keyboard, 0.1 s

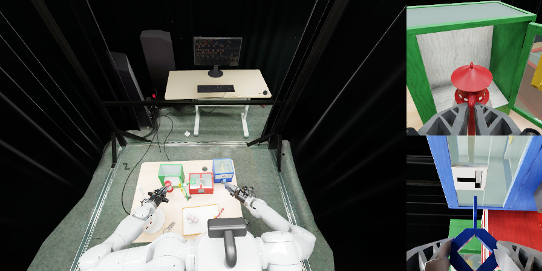R 150 1154 485, -79 0 62, 0 100 0, 40. L -273 1128 464, 33 43 84, 93 0 -37, 3. Camera 1274, -1 77 64, 100 1 0

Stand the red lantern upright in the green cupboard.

R> x40 L> w2 x3
